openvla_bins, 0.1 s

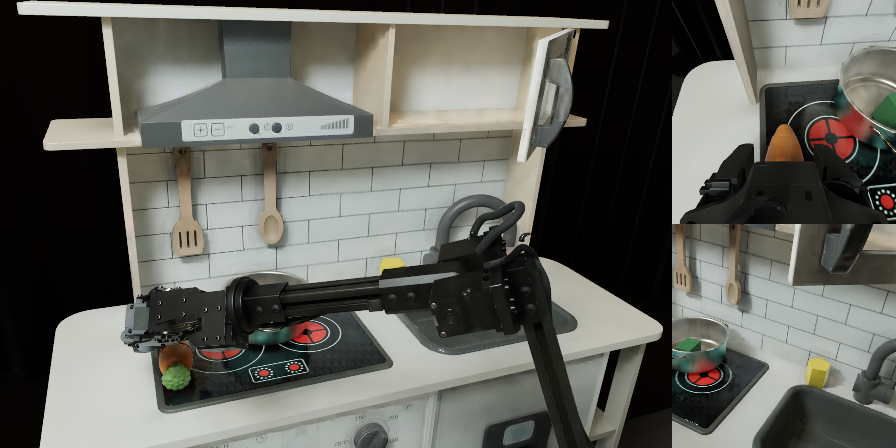R -184 130 641, -23 32 92, 96 -7 27, 49. Camera 410, 4 -93 -37

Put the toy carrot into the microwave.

128 132 130 128 128 128 255
